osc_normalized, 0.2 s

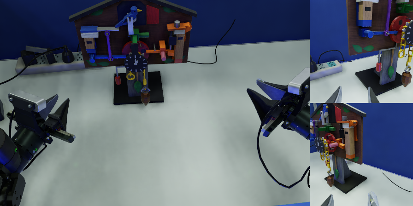R 375 -239 187, 77 63 9, 63 -78 0, 34. L 419 200 143, 87 -48 9, -48 -87 0, 27. Camera -43 22 618, 68 -6 -73, -9 -100 0

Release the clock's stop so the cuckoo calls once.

[0.000, 0.000, 0.000, 0.000, 0.000, 0.000, 0.23, -0.081, 0.129, 0.076, -0.007, -0.023, -0.053, 0.37]
